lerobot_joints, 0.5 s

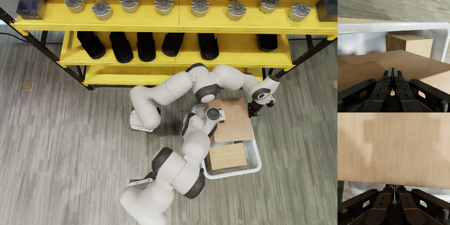R joints 49 34 0 -116 -9 159 5, 416 234 433, 15 9 -98, 14 -99 -7, 1. L joints 23 57 -21 -73 -12 117 -35, 707 255 445, -10 -49 -87, 12 -87 47, 1. Camera 125 4 1648, 0 23 -97, 100 -2 0
{"right_j1.pos": 49.3, "right_j2.pos": 33.6, "right_j3.pos": 0.0, "right_j4.pos": -115.9, "right_j5.pos": -9.1, "right_j6.pos": 159.1, "right_j7.pos": 4.7, "right_grip.pos": 2, "left_j1.pos": 22.5, "left_j2.pos": 56.6, "left_j3.pos": -20.6, "left_j4.pos": -73.5, "left_j5.pos": -11.6, "left_j6.pos": 116.5, "left_j7.pos": -34.9, "left_grip.pos": 1}

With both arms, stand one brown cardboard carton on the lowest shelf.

{"right_j1.pos": 52.0, "right_j2.pos": 16.8, "right_j3.pos": -2.2, "right_j4.pos": -124.8, "right_j5.pos": -13.2, "right_j6.pos": 153.9, "right_j7.pos": 8.8, "right_grip.pos": 1, "left_j1.pos": 29.9, "left_j2.pos": 47.3, "left_j3.pos": -25.2, "left_j4.pos": -78.2, "left_j5.pos": -17.8, "left_j6.pos": 104.8, "left_j7.pos": -31.6, "left_grip.pos": 0}
